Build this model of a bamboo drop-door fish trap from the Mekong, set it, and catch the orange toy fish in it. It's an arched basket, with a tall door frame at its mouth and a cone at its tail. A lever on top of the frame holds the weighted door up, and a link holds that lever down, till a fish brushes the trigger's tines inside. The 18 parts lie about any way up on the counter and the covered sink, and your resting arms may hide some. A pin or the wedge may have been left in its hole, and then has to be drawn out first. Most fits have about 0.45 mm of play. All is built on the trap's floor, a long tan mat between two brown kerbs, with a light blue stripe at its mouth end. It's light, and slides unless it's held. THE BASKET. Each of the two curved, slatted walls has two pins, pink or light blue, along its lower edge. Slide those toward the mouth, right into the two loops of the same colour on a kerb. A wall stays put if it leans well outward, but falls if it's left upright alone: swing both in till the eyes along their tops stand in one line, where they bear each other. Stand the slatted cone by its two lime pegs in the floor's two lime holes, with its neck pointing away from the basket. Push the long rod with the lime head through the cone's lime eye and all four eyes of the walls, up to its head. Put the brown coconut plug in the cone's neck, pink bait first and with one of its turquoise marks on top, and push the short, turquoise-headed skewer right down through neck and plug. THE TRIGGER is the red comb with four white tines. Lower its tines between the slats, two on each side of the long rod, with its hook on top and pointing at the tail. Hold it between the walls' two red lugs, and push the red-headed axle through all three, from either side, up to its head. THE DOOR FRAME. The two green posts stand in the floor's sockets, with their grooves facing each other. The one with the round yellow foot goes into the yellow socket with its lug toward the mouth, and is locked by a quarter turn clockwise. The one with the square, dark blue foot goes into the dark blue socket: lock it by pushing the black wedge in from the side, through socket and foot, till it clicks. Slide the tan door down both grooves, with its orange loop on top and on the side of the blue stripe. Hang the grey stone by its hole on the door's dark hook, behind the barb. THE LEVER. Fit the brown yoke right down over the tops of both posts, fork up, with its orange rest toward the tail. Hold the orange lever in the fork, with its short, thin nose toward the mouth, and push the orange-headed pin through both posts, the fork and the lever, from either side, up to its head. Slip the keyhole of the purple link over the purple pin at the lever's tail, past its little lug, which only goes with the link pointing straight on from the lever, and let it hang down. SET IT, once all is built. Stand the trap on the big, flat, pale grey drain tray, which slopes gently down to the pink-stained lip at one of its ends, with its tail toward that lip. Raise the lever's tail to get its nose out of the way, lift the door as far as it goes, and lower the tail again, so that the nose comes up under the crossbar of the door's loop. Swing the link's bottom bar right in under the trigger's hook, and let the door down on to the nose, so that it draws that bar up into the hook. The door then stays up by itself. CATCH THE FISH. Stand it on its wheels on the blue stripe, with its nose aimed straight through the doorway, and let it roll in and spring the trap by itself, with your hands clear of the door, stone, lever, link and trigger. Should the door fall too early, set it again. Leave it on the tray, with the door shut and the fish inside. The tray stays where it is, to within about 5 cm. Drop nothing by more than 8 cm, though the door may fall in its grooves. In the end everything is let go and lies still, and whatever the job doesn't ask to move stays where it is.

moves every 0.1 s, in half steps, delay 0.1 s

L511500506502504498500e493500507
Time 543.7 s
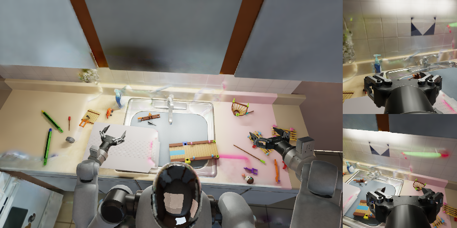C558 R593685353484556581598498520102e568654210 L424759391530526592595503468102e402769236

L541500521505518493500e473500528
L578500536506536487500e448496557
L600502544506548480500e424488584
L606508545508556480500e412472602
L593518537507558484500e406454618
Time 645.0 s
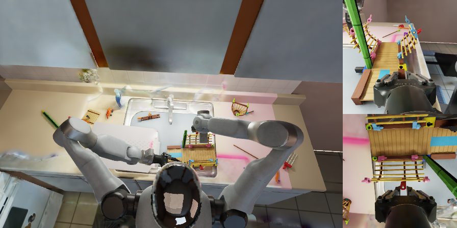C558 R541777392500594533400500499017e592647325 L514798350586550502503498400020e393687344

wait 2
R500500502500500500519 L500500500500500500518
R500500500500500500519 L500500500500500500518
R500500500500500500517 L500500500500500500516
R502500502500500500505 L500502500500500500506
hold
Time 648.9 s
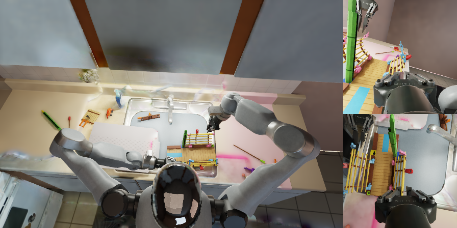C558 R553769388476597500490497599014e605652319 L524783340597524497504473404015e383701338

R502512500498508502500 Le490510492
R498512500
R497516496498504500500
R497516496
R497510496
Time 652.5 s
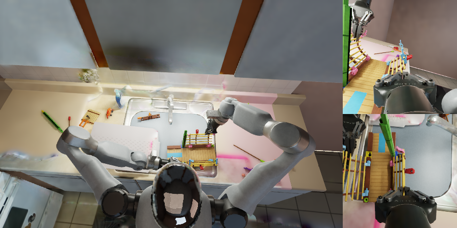C558 R551778388474597500496499600005e606655323 L530784340597525496503473404005e387705343

R500492480 L499488515
R501494475 L499488516
R501494473 L499488518
R501496473 L499490518
R501496473 L500490520
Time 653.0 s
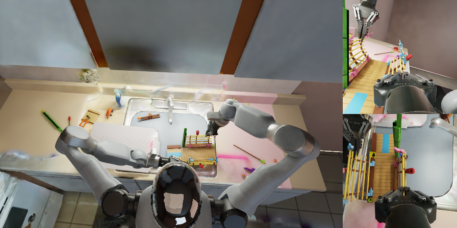C558 R551776384474597501496498600005e608654319 L529783341597525495503472404005e387703343

R501498471 L498490523
R501500471 L499490525
R500502478 L500492520
R500502480 L499494518
R500502480 L499494516
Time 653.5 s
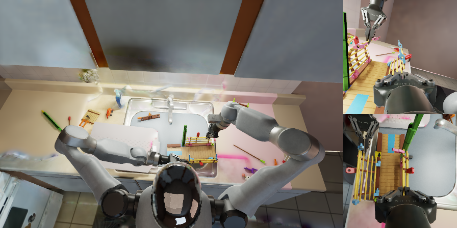C558 R551775380474597501496498600005e609653316 L529781344597525495502472404005e387702342

R502502479 L499492518
R502502479 L499492518
R500502480 L499494518
R499502484 L499496516
R500502488 L498496513
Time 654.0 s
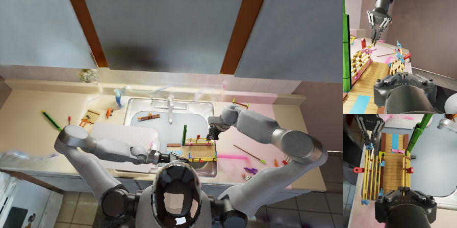C558 R551775377474597501496498600005e610652314 L529781346597525495503472404005e387701342

R500500492 L500496508
R501500494 L500496508
R501502494 L500496508
R501502494 L499498506
R501502496 L501498506
L501498504
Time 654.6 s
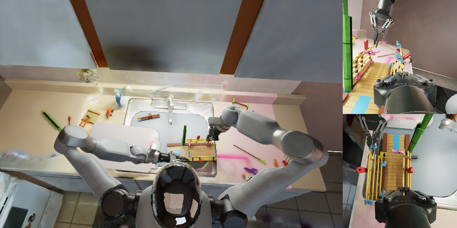C558 R551775376474597500496498600005e611652314 L529780347597525496503473404005e386701342

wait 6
L498500500
R502500498 L498500502
L498498502
R502500498 L497496507
R499500496 L498496511
L500498508
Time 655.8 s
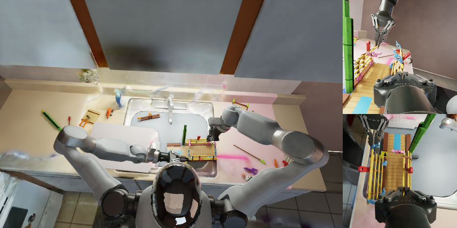C558 R552776375474597500496499600005e611652313 L529779348597524496503473404005e386701341

R499500496 L498498511
R502500498 L498498513
L500498510
R500500498 L500500510
R497500496 L498500511
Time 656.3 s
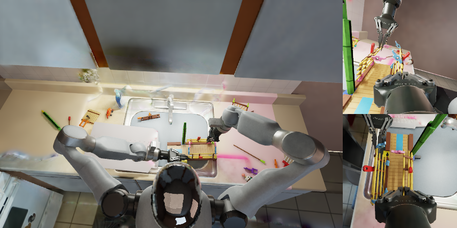C558 R552776374474597500496499600005e611652313 L529778351597524496503473404005e386700341

L498500509
R498500498 L500500510
R498500498 L500500512
L500500510
R497500496 L498500511
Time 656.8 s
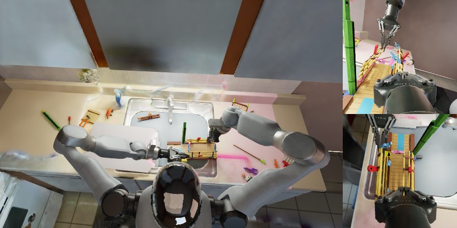C558 R552776374474597500496499600005e611652313 L528778353597524496503473404005e386700341

R499500496 L498500513
L500500510
R500500498 L500502512
R499500496 L500502512
L500502510
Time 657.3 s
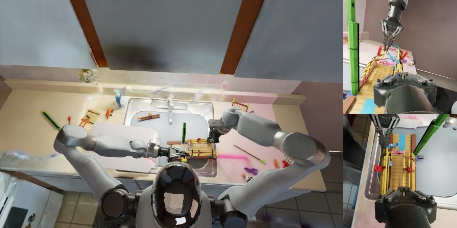C558 R552776373474597500496499600005e612652312 L528778355597524496503473404005e387700342

R499500496 L500502508
R499502496 L500502508
L500502508
L499502504
hold
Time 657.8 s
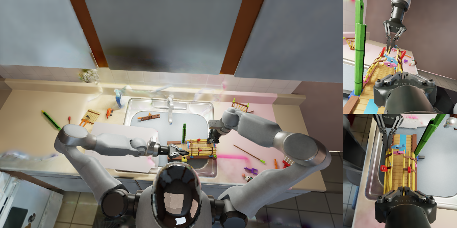C558 R552776372474597500496499600005e612652312 L528778357597524497503473404005e387699342

Le505492505
R500500500500502500514 L500502500500500502514
R500500500500502500510 L500502498500500502509
R498498502500500502507 L501500494500502500507e495506497
R501498506 L502500491e498508498
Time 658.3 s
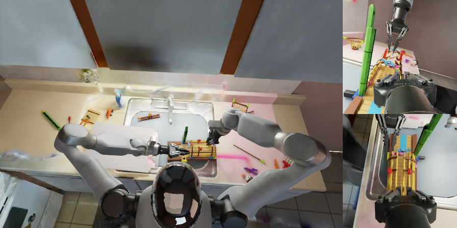C558 R551777371474596499496499600014e612652312 L528778358597525497504474404013e387699342

R501498506 L501500494
R501500504
hold
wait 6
R500504498 L504502501
R499508496 L506506501
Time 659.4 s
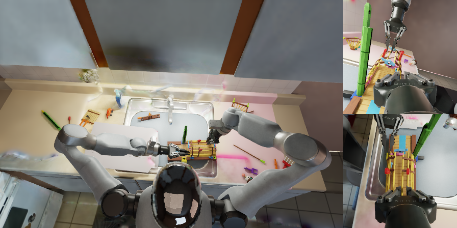C558 R552776372474596500496499600014e612652312 L528778357597525497503474404013e387699342

R497510494 L506508501
R497510493 L505512503
R499506494 L503510504
R499502496 L501506504
R502502498500500498486 L499504504500498500486
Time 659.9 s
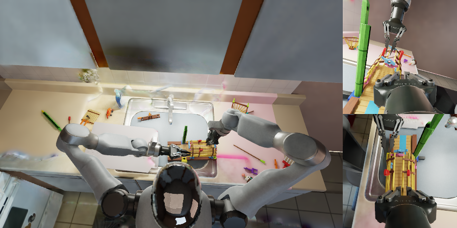C558 R551778372473596500496499600014e612653312 L530779357597524496503473404013e389700344

R502502498500500498486 L499504504500498500486
R500500500500500500493 L498504502498500502492
hold
hold
hold
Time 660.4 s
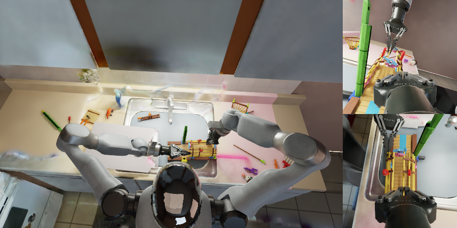C558 R551778372474596500497499600005e612653312 L530779357597525496503473404004e389700344

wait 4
L500502498502500500496
L500502498506500499496
L499502496506500501496
L499502496506498501496
L499502492510498500496
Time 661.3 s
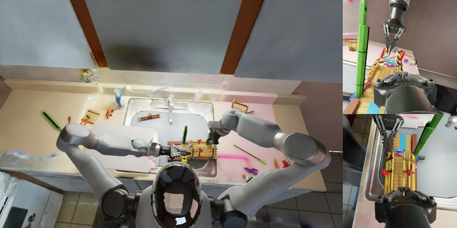C558 R551778372474596500497499600005e612653312 L530779357597525497503477403004e389700344

L499502492512500500496
R500500502498500500496 L499502492512500500496
R500500502496500499496 L499502492513498502496
R499498506490500500496 L499502494508498500496
R500496508485500499496 L497502496
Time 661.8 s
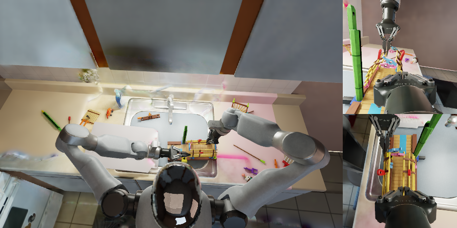C558 R551778372474596498496501600005e611653314 L530779355597525500503488401004e388700343

R500496512484500499496
R500496512484500499496
R500498508490500500496
R500498508490500500496 L498500502494500499497
R500496508486500501496 L499500504490500500497
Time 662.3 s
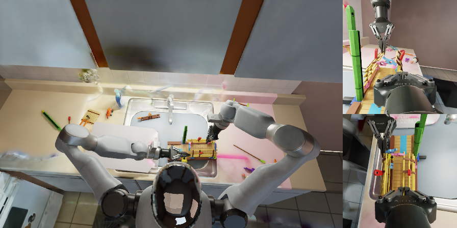C558 R551777374474596487497513599005e607654321 L530779355597525500503488401004e388700343

R500496510485500499496 L499500504492500500497
R500498510487500498496 L499500504492500501497
R499500506492500500496
hold
hold
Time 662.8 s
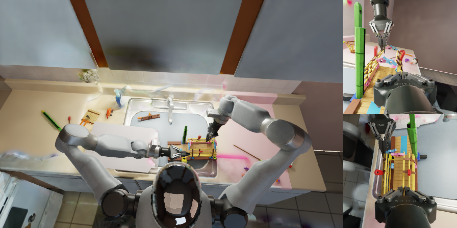C558 R551776376475594478497522598005e603656326 L529779356597525499504481402004e388700343

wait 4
R498500500 L500500502496500499497
R498500498 L499500504490500500497
R498500498502500500496 L500500508486500501497
R498500498 L500500508485502499497
R495500497504500501496 L500500508485502499497
